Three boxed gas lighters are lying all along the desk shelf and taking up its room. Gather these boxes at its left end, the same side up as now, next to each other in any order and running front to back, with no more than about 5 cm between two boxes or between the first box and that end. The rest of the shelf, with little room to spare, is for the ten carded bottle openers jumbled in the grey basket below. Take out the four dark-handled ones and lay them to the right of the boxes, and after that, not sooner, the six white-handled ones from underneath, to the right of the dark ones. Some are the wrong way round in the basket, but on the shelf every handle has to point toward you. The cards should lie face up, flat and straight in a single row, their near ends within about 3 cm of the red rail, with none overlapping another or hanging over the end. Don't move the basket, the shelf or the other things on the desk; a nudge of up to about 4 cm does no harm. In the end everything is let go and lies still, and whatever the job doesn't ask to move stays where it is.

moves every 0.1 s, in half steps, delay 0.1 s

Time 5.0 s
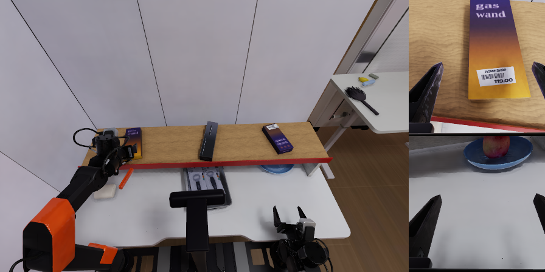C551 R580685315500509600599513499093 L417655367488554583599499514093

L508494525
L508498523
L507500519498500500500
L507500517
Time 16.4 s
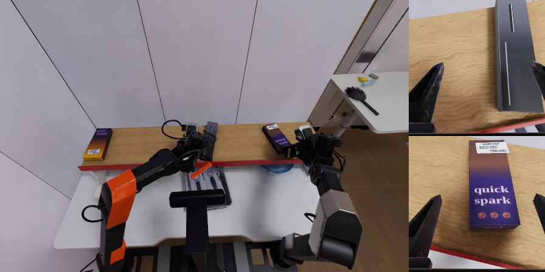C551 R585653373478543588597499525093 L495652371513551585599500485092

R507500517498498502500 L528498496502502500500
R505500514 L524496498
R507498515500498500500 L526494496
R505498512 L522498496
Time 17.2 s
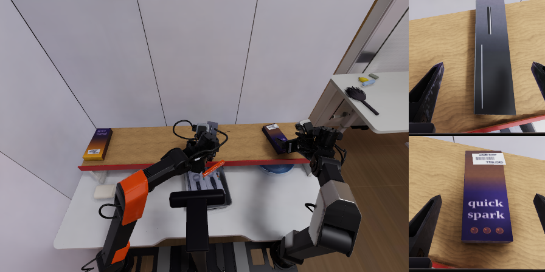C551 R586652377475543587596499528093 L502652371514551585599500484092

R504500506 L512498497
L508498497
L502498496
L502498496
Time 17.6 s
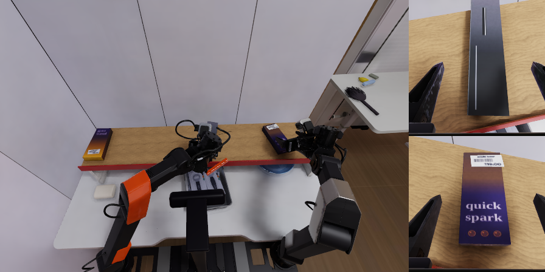C551 R586652378475543587596499528093 L504652371514551585599500483092

L502498496
L502498496
hold
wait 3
R495522516500498500494 L503520514500500500483
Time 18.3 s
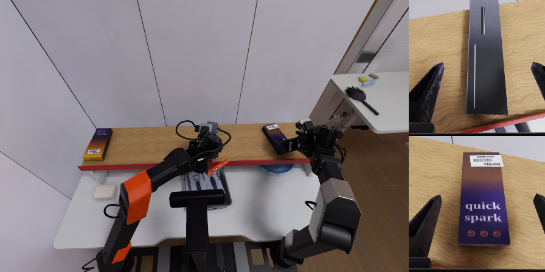C551 R587652378475543587596499528093 L504652370514551585599500483092

R487544531500498500494 L508542531500500500483
R483566537 L505558537500500502490
R479572532494496502500 L503564536
R484550521496496502500 L500546524
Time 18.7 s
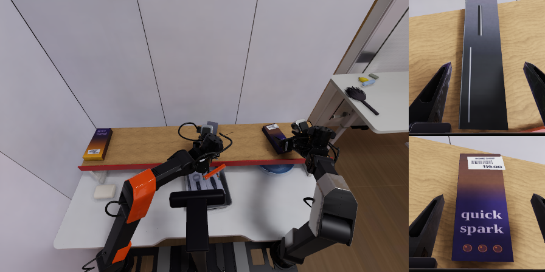C551 R586658384475542587596498528088 L506658375515550586599499483075

R491544509 L497538512
R496542502 L498536506
R494534498 L496528502
R494522498496500502460 L496512502500500500461
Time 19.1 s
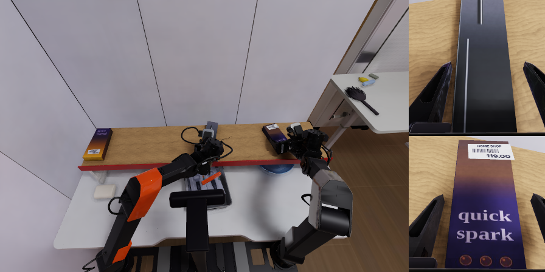C551 R585665386474542587596498530088 L506666377514550585599500483075

R496508500498500502460 L496498504500500500461
R496502500500500500474 L496494504500500500475
R496502500500500500489 L498496504500500500488
R496502500500500500490 L498496504500500498489
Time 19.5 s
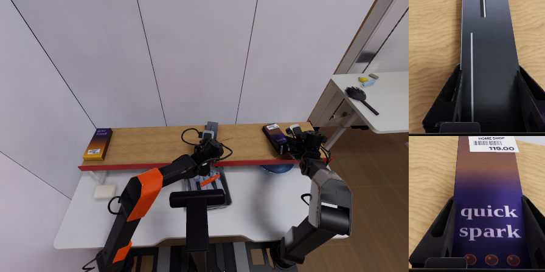C551 R584667386474543586596499529059 L506668377514551585599500483048

R496502500500500500490 L498496504500500500489
R496504500500500500490 L498498502500500500489
R496494500 L498488502
R498484498 L500478500
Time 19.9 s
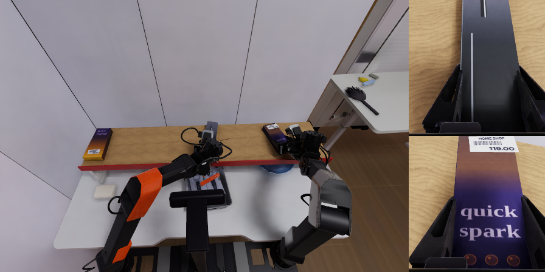C551 R584667386474543587596498529059 L506667377514551585599500483047

R498468498 L502464500
R500458500 L502456502
R500462502 L504470500
R500472504 L504486500
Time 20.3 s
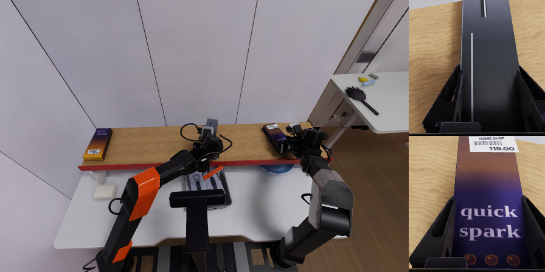C551 R584664386474545585596500529059 L506661377515551585599500483047

R500486500
R500488500
R502488502
R500488502
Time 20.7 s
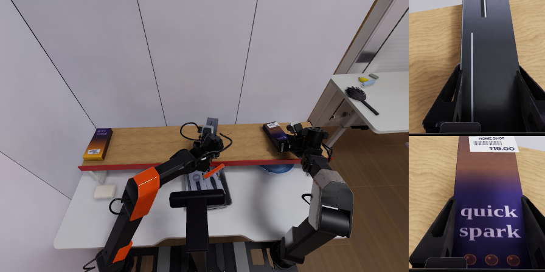C551 R584663385474545585596500529059 L506661377514551585599500483047

R500490500
R500492500
R500496500
R502498502
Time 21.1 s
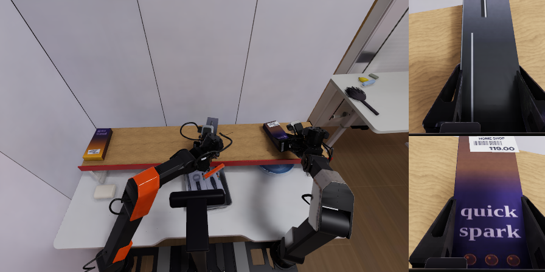C551 R584662386474544586596499529059 L506661377515551585599500483047

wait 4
R478500502 L484496505
R454500502500504502490 L467492509
R432500499 L453486512502496500490
R424500496500500500490 L449484514502494498490
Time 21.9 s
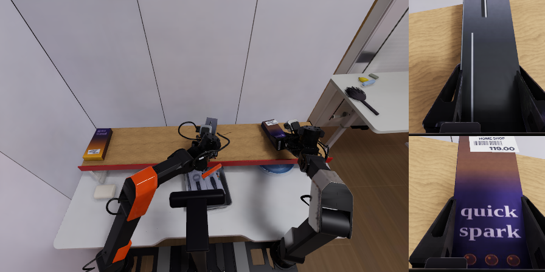C551 R578661387477543587597500526059 L502660378515551584599500483047

R426502494498502500490 L441484511500494500490
R424500494 L433484513
R424500492500500500490 L425486512500494500490
R426500492500502500490 L421488512502494498490
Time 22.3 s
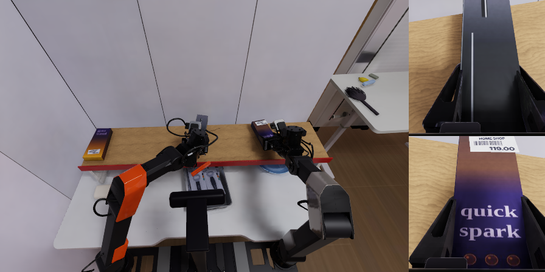C551 R567661387480544588597500523059 L492658380512552585599500485047

R426500492 L419492508502494500490
R426502492500500500490 L417496503500494500490
R426504494 L418498499500494500490
R424504496500500500490 L418496499502494500490
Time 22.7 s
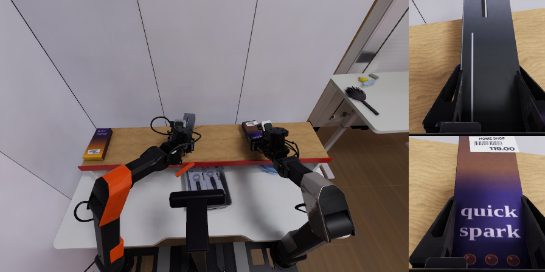C551 R555661385482544588598500519059 L478658381510552585599500488047

R426504496500502498490 L420498500502494500490
R426506496498502498490 L420500500500494500490
R424506494 L418500497500494500490
R426506494498500500490 L418498497500492500490
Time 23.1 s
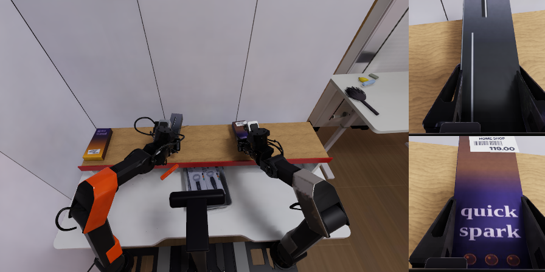C551 R543661385485543589599500516059 L463658381507552585600500491047

R426508494498502500490 L418498497502492498490
R426508496498502498490 L420500498502494498490
R426508496498502498490 L418502495500494500490
R426508496 L418502495500494502490
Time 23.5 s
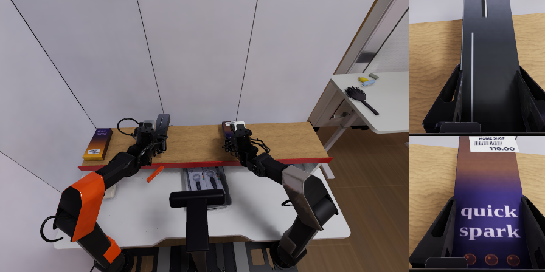C551 R529660384489543590599500512059 L447659381505552585600500495047

R426510496498502498490 L418500497502492500490
R428508496 L418500495502492500490
R426510496498502498490 L418502493502494500490
R428510496498504498490 L418502493502494500490
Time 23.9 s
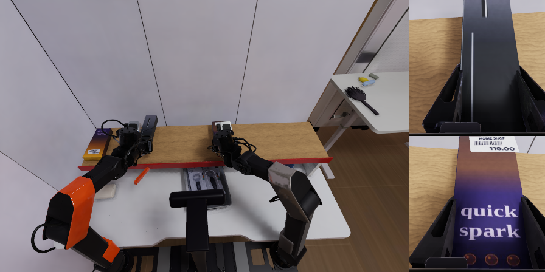C551 R518660384491543590599500510059 L434659380502552586600500497047

R428512496 L418504491502492500490
R428514496498502498490 L419504489500492500490
R430516494496504498490 L421508486500494500490
R428518496498504498490 L421508484502494500490
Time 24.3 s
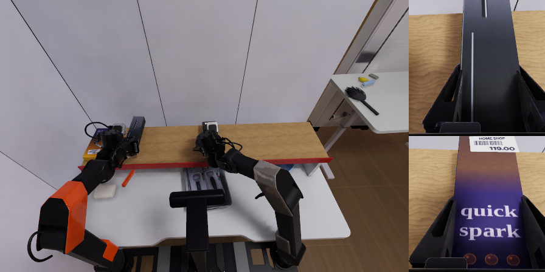C551 R506660384494543590600501507059 L420660379500552586600500500047

R428522496 L426512478502494500490
R430526496498502496490 L428514474
R450534496 L444522477
R466542497 L457526485502494502490
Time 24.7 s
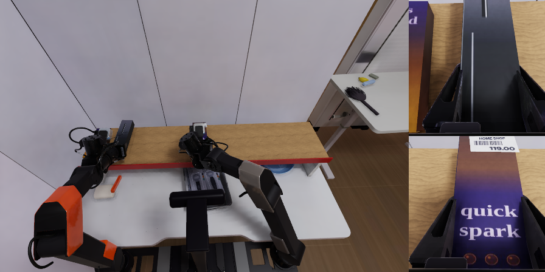C551 R494662383496543590600501504059 L407663375499551586600499502047

R486540499 L479528490
R496528500 L493526493
R502516498500502498515 L500512498500500500515
R502508498498502498515 L500504500500500500515
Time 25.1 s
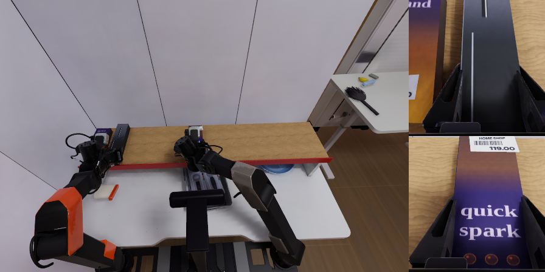C551 R490666383496543590600501504060 L403668374497551586600500504049

R502510496498502498510 L500502500500500500510
R502510496
R500506498 L500504498
R500508496 L500506498
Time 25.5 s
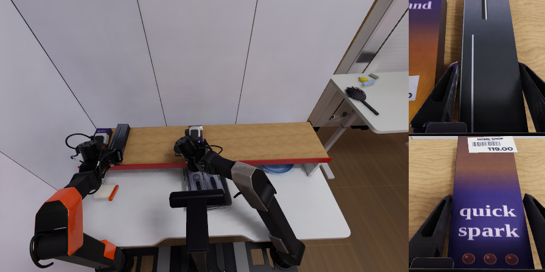C551 R490666383496543590600501504072 L403667374497550586600500504060

R500506498 L500504498
R500490494 L500490494
R501478488 L501476488
R499450482 L499448482
R500430476 L498426476
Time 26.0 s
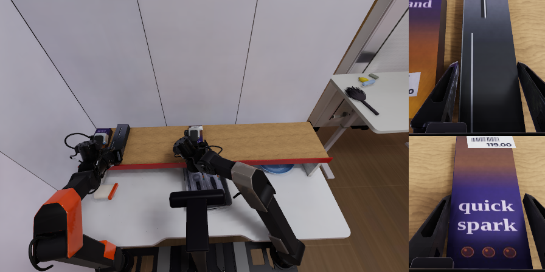C551 R491665381498545590600498503072 L403664372497552585600500504060

R497446484 L499444484
R496474494 L498474496
hold
L498506500
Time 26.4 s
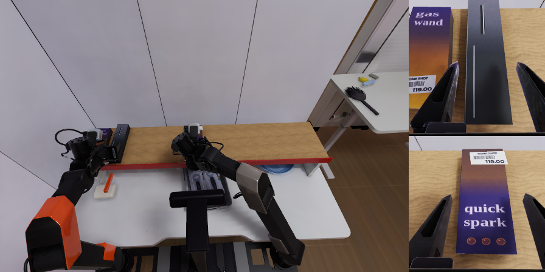C551 R491657379497543590600501503072 L403656370497549587600500504060

L498504498
L498504500
hold
hold
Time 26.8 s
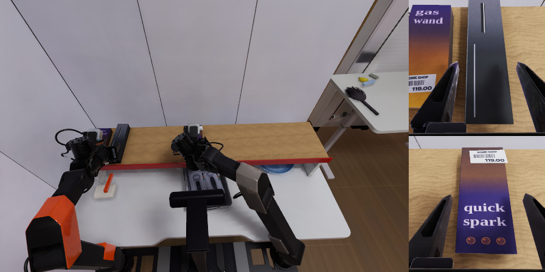C551 R491657379497543590600500503072 L403657370497550587600500504060

hold
R523502490498498500521 L526498500500500500532
R546502482496498500521 L552498502500500500532
R566496473496496500511 L576496504500504498519
R576482472 L580494502
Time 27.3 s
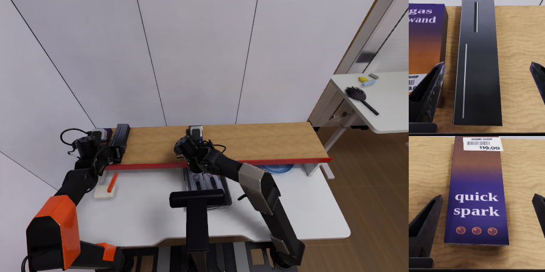C551 R494660376496546589600499505091 L408657371495550586600501505090

R583480470500498502500 L580492502504504500500
R581482468500496502500 L580490504
R581484470500498504500 L580492504
R581486470498498504500 L580492504
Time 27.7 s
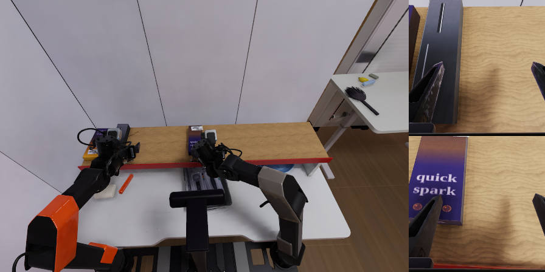C551 R509660370493548588600499508092 L423656371495549587600501505092

R579486470 L580494504
R579486470500498502500 L580496504502504498500
R579488470498496502500 L580494504
R579488470 L580496504
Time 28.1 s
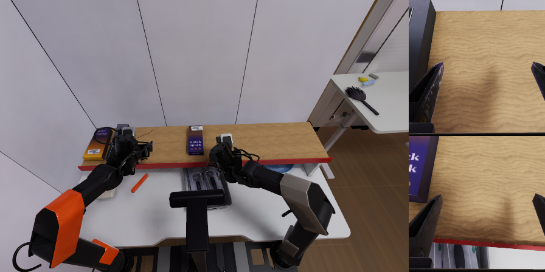C551 R521660365491550586599499511092 L435655372496548587600500505092

R579486470500498502500 L580494504502504498500
R577488470 L580496504
R581488470500500504500 L578496502502502500500
R579488470500498504500 L580494502
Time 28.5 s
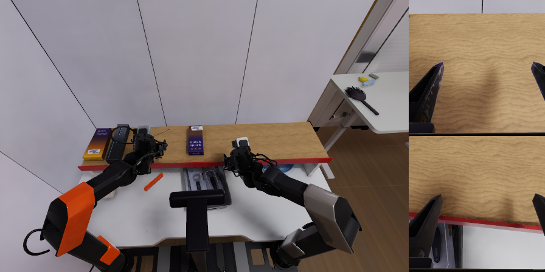C551 R534660360489552585599499514092 L449654373496547588600500505092

R581490470 L580494502
R581490468500500502500 L580494504502504498500
R579492468500500502500 L578496504
R581492470500500500500 L578496502502502500500
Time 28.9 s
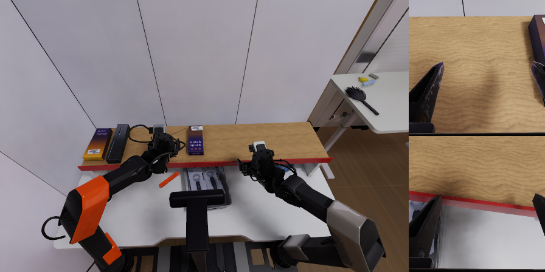C551 R547660354486554583599500517092 L462653374496547588600500504092

R583496469500500500500 L578496502
R581494468500502502500 L578494502502502498500
R556494480 L550496502
R551494484502506500500 L546496502
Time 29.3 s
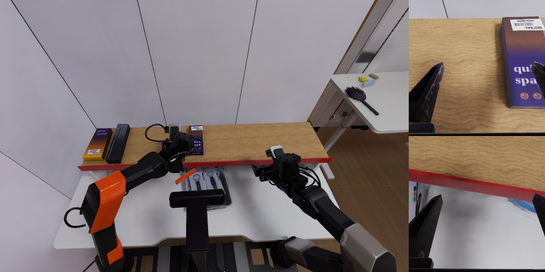C551 R562659348484555582598501519092 L477653375497546589600500503092

R546498482 L544496502
R550500482498504498500 L548494500504502498500
R535496489 L532498499
R529498492 L526498498
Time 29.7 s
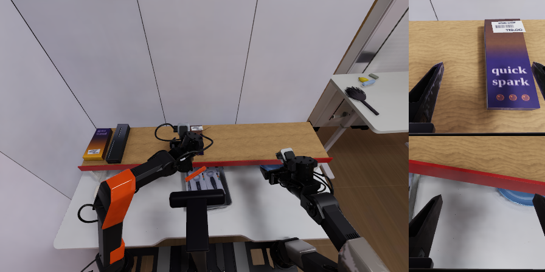C551 R568660346484557581598500520092 L483653375497545589600500503092

R523498492 L526494500
R523498490 L526496500
R521498492500500500500 L522498500
R519500493 L520498498
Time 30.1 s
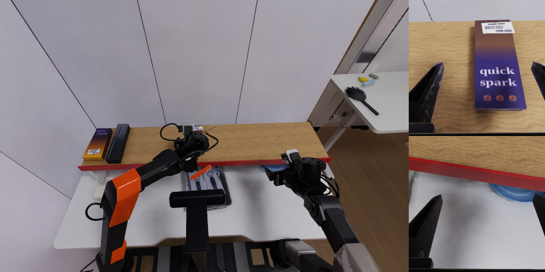C551 R571660344483557581598500521092 L487652375497545589600500503092

R521500494 L520496498
R517498493 L520496498
R515498493 L516498499
R508498497 L512498499
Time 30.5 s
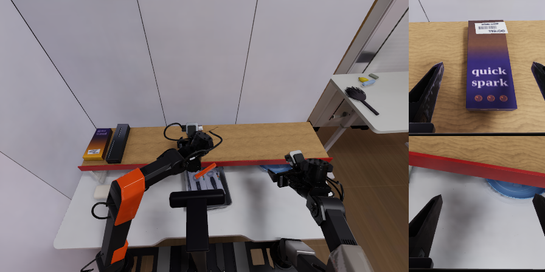C551 R574660343483557580598500521092 L490652376497545589600500503092

R504498498 L506498496
L504498496
L502498496
L502496498
L502496498
L502498498
